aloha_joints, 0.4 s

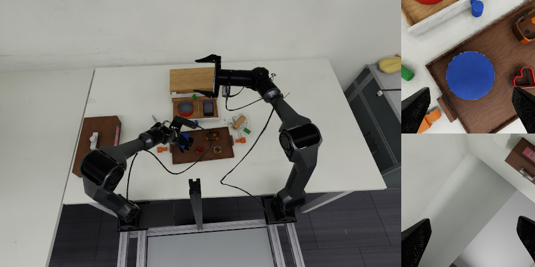R joints 14 106 -93 85 57 44, 416 9 341, 27 95 -16, -75 11 -65, 99. L joints -37 92 -50 7 29 -12, 296 102 78, 35 -19 -92, -48 -88 0, 96. Camera -171 18 954, 49 -1 -87, -5 -100 -1
[-0.648, 1.603, -0.881, 0.117, 0.502, -0.212, 0.96, 0.250, 1.848, -1.621, 1.480, 0.998, 0.767, 0.99]

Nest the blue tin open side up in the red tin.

[-0.647, 1.704, -0.879, 0.163, 0.396, -0.256, 0.97, 0.250, 1.848, -1.621, 1.480, 0.998, 0.767, 1.00]
